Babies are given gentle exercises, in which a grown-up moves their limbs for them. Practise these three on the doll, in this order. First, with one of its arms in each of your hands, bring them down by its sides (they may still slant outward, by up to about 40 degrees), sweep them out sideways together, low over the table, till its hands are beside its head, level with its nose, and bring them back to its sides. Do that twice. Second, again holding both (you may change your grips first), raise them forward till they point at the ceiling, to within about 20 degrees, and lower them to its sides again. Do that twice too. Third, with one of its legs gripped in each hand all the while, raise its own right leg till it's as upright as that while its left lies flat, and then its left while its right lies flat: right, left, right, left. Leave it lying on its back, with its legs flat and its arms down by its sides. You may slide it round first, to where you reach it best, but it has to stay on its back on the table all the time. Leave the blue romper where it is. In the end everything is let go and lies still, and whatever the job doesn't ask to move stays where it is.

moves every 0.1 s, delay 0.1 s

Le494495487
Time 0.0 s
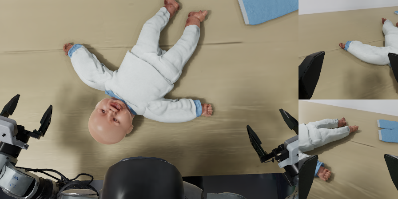C583 R567672258459527587591501542082e560673184 L430675269532527591595496468082e444686205

Le488489475
L502499500e484483468
L504496502502502499500e484480470
L503495502503501498500e484477472
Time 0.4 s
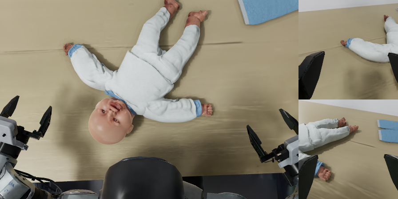C583 R567672258459527587591501542082e560673184 L429676269530529591595497469082e440682198

L503494503503501498500e485474474
L501496502e484469475
L499497501e486473480
L498499500
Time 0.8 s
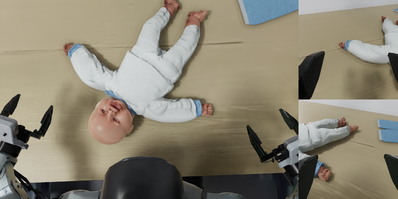C583 R567672258459527587591501542082e560673184 L430675269532527591594498467082e436675190

L497499500
L497501499
L498502499
hold
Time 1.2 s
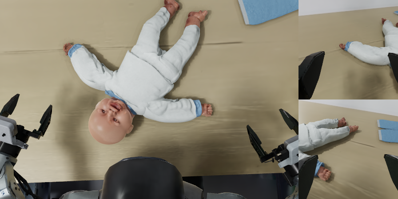C583 R567672258459527587591501542082e560673184 L430675269532526591595497468082e435672187

hold
hold
hold
hold
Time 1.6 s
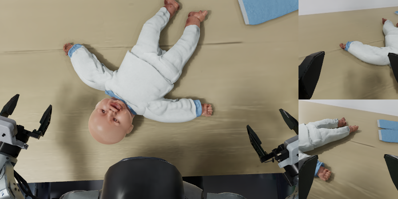C583 R567672258459527587591501542082e560673184 L430675269531526591595497468082e434671187

hold
R492501510500497497500 L500501508499498500500
R484502521501495493500 L500502516498496500500
R476505530501488485500 L502506522494492500500
R473507533501483478500 L504509524491488499500
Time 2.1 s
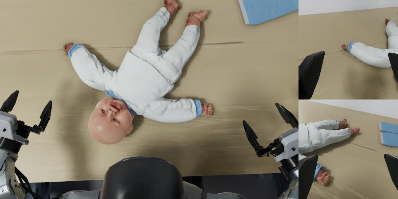C583 R564672262457527586589496546082e561674187 L429675273528528592596497472082e433672190

R474509532501480473500 L508511522489486499500
R476512529501480472500 L509512520488485499500
R479513527501480472500 L509515517487485500500
R481513526501479471500 L510515515487485500500
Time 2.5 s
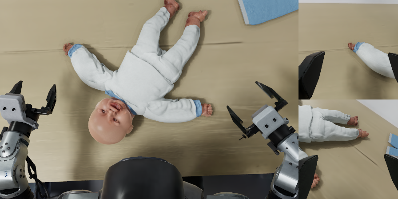C583 R555674273447540575570470565082e569672197 L430678281512538592599493490082e431674199

R482513525501479471500 L511516513487485500500
R483513523501479471500 L512516512487486500500
R484514522501479472500 L512518512487486500500
R485514522501479472500 L512518512486486500500
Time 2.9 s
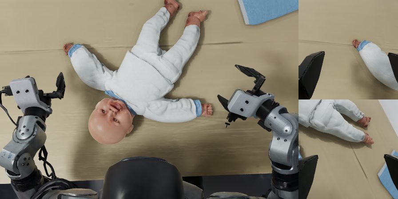C583 R547677282446556562536448578082e576666209 L433682287494550586599493511082e432677212

R485514522501479471500 L513518512487486500500e508501530
R486514522501479471500 L514517512487486499500e509499528
R487516522501480471500 L514516513488486499500
R489517522501480471500 L515513515489485499500
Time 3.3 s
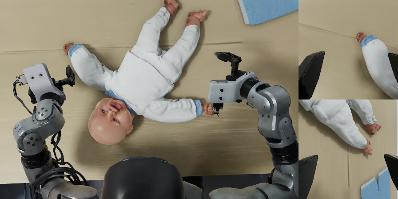C583 R540681290452571551495440580082e577660223 L436688291479563575595496530082e435679223

R489517522502480470500 L515515514489485500500
R490516523502480470500 L515515514489485500500
R488518524502480470500 L514515515489485501500
R489518525502480470500 L514515516489485502500
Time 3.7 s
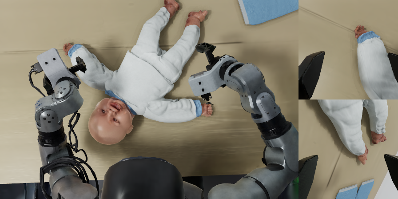C583 R534686298466584543455446571082e572657237 L441694296469573560588499547082e442679233

R488521527502481472500 L517518516491486502500
R488524528502483474500 L521524516491487500500
R493522522502491484500 L524523513495493499500
R499518516502497492500 L514515511499497502500
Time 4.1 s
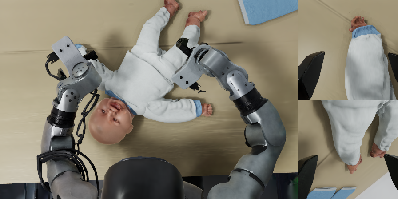C583 R527695305483591538426463556082e562656248 L447702300459580544579507561082e443674241

R502507511503500497500 L507504508502500502500
R500498509503500499500 L505496508503501501500
R499491508503500500500 L505492508504502501500
R498490507503500500500 L505491508504502500500
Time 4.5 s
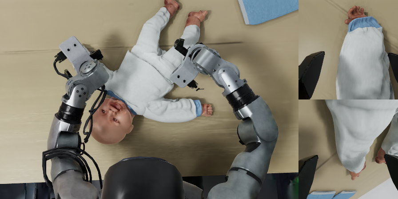C583 R528701307487592537423467555082e559657250 L448707301457581540577510563082e446675242

R497490507503499500500 L505490507504502500500
R496490507503499500500 L505491507504502500500
R498492505 L504492506503501500500
R499496503 L502495504
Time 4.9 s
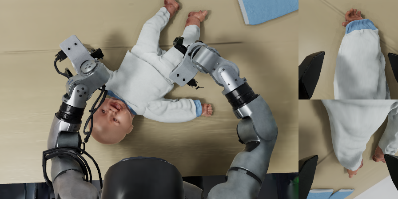C583 R527699308487591539423466554082e558656250 L449705302457580542578508562082e447675243

R500497502 L502498502
R500498501
R500498501
hold
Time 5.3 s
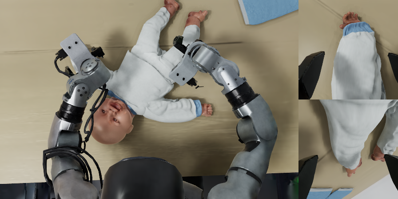C583 R527699308487591539423466554082e558656251 L449705303458579543578508562082e447674243

hold
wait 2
R499510504 L499509502495500497500
R498520509 L497518504491499493500
R498529513 L497527504485499489500
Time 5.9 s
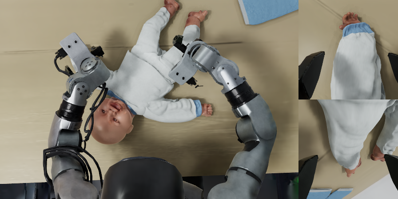C583 R526700309486591540423465554082e557657251 L449706304458581541578508562082e447673244

R499534514 L496532503482499487500
R501529511 L496528501487499490500
R503523508 L496524498493499495500
R504513504 L498514498
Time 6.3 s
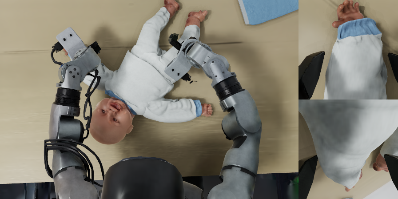C583 R524709314486591540424464554082e550658254 L448714305469591528578507562082e450669249

R503507501 L499505500
R502503499501499499494 L500501500499500500494
R499502499501498499494 L500500500500500500494
R499501499500499499488 L500500500500501500488
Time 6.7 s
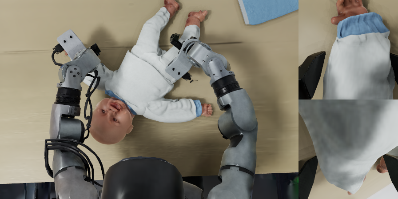C583 R525712315486591540423465554078e548658254 L447717305470592526578508563078e450669250

R501502499500500499488 L501500500500501500488
R500501499500500500488 L500501499500500500488
R499501499500499500488 L499501499500500500488
R499501499500499500488 L499501499500500500488
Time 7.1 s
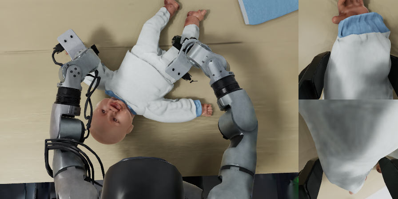C583 R525712315487591540423465553062e548658254 L448717305470591527578508562065e450669250

R500501499500500500488 L500500500500500500488
R501501500500500500488 L499500500499500500488
R500500500500500500488 L499500500499500500494
R500501499499500500488 L499500500500500500494
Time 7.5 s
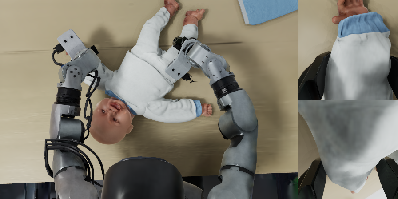C583 R525712315486590540423465553054e548658254 L448717305470592527578508562063e450669249

R500500500499500500488 L500500500500500500494
R501500500500500499494 L500500500500500500504
R501500500500500500494
R503500493500503500494 L503500501500503500500
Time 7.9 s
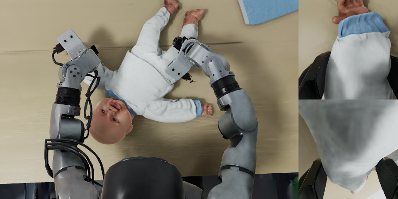C583 R525712315486591540423465553053e549658254 L448717305470592527578507562063e450669250

R506500486499505500504 L507500502500507501500
R509500475499509501500 L514499504501515501500
R511500468498511501500 L519499505501520501500
R512499460496513503500 L525499505501525502500
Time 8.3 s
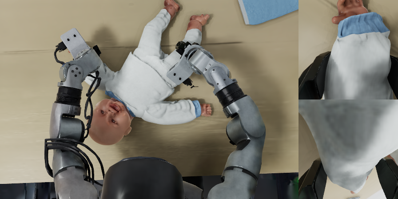C583 R528712310489590542427464558054e555661250 L450717306473591530584507554063e450668250

R512499456495514505500 L527498506501527502500
R510499455493514507500 L530498505501528502500
R509499455493514509500 L531499504501528502500e509497505
R507499456492513511500 L533500503500528502500
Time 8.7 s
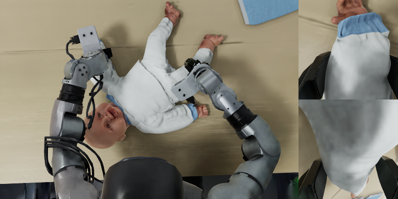C583 R533712295491592538440464571054e565666239 L460716308483591539597507525063e451667251

R505499457492513513500 L534500502500529501500
R502499458492512514500 L533500501500528501500
R501499459492512515500 L534501499500528501500
R499499460493512515500 L535501497500528502500
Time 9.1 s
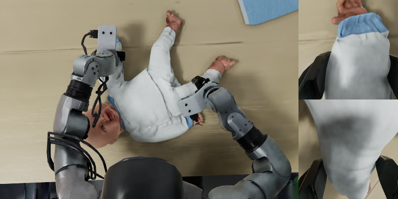C583 R536712281483593532457464583054e571668228 L471716310498590543599506492063e454664254

R498499462494512516500 L535501496499528502500
R496498464495512515500e509496465 L535502495499528502500
R494498465496512515500e507495465 L534502494499528502500
R492498467497512514500 L533502494500528501500
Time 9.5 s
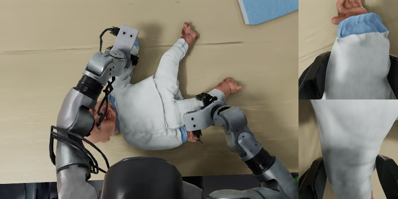C583 R537712268472592529476464590054e574668215 L483716309512590541591507459063e458661256

R490498469498513514500 L532501494501528501500
R489498472499513512500 L531501493501528501500
R487498473499514511500 L530501493501528502500
R486499476500514509500 L528501492501527502500
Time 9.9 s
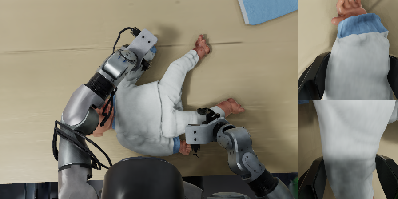C583 R535712258463587532496464593054e574668203 L495716307525590535572506431063e462659257

R485499478500515507500 L527500492501526502500
R485499481500513504500 L523499493501523501500
R486499484499512503500e479512480 L519499495501520501500
R488499488499508502500e481511484 L515499496501515500500
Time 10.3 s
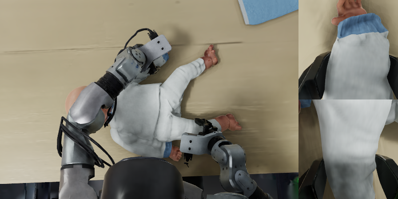C583 R531712251464585538514464592054e570670195 L503716305534591526549507413063e466657258

R492499491500506501500 L510499498501510500500
R495500493 L508499499501505500500
R496499495 L505499500
R497499496 L504498501
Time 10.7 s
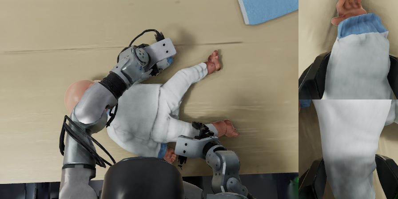C583 R529712250466585541520464591054e566673192 L505716304536591522539507408063e468657258

R497499495 L504498501
R497500495 L504498501
R497499497 L504498501
R497500498 L503498501
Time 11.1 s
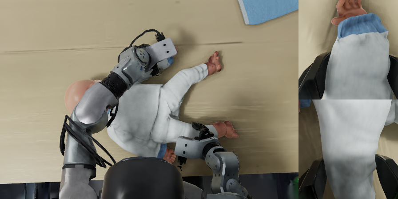C583 R529712249466585541521464591054e566673191 L506716304536591522539507408063e468657258

R497500498 L502498501
R498500498 L502498501
L501498501
hold
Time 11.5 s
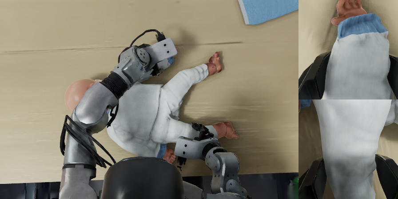C583 R529712249466585541521464591054e566673191 L506716304536591522539507408063e468657258

hold
hold
R499500500499500500525 L501499501500500499515
R499500500499500500525 L501499501500500499515
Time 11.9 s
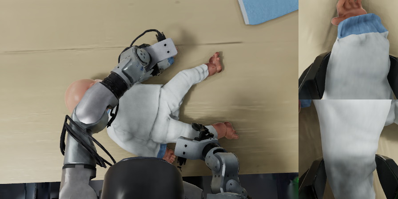C583 R528712248465585541520465591058e566672191 L506716304536590523539508408065e469657258

R503500501500502500515 L499501499499500500509
R504501501 L497502499
R503500502 L497502499
R502500501 L497502499
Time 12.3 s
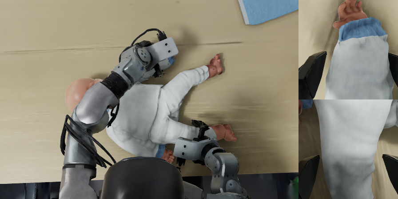C583 R528712248464584540521465591077e565673191 L507716304537590523538508408077e469657258

R502501500 L499501499
R504491500493500502500 L496491498
R505481500487499505500 L493480497
R506467505479496507500 L489463491501499498500
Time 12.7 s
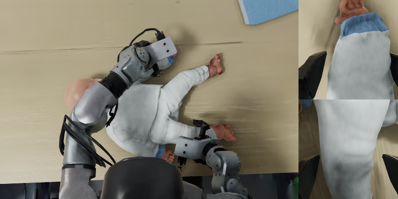C583 R529711248464586536521470593077e567672195 L505714304535591523539508408077e466656258

R508459509474493507500 L485453487502498497500
R508460518475486502500 L480453481508490493500
R503471517474483500500 L480457478513483490500
R499486522479481497500 L479466478516478487500
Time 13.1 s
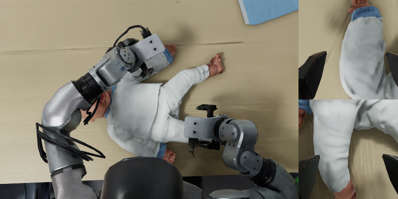C583 R531697256460591510508492599077e574667219 L495701302534588533549514414077e452652257

R499494526486479494500 L481469482518477486500
R500501533492477491500 L480473486520476486500
R501505538496475490500 L478474489520475486500
R501509543500473488500 L479477491519476487500
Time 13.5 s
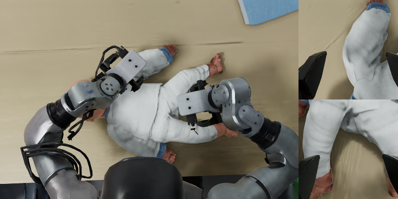C583 R529693267469594488480505598077e572654239 L487694295530574560573522436077e439662247

R500511546502471487500 L479480491518478488500e487525469
R500511547504473487500 L483485493514484491500e491519474
R503511547505475488500 L484487495511488493500
R505507537505483491500 L488489499507493496500
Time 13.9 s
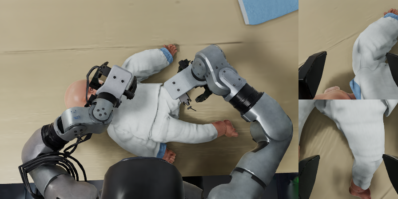C583 R526697281488598482447509584077e561648251 L480690291521559578588522459077e434670236

R505502528504489494500 L491494499504496498500
R504497517504495497500e488490507 L495497500
R501494512503498499500e494490504 L497500499
R500493507 L498501499
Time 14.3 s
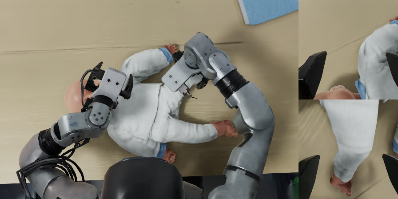C583 R528700288499599484436512576077e553647256 L478687291519555582590523464077e433670234

R498493506502501502500 L498502498
R497491507503501502500 L498501498
R498491508503502502500 L498501499
R498493506502501502500
